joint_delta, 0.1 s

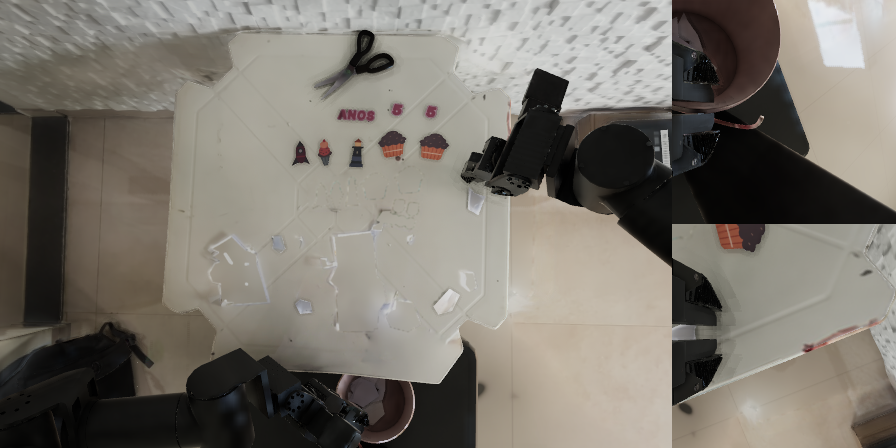R joints -82 -48 99 -88 -163 23 -68, 458 -210 21, 0 1 -100, -39 -92 -1, 13. L joints -19 52 -82 -138 -8 40 -55, 2 6 -35, -50 -49 -72, -81 54 20, 10. Camera 315 -4 895, 7 6 -100, 2 -100 -5

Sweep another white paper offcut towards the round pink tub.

R505500503498505495503499 L500500500500500500500490
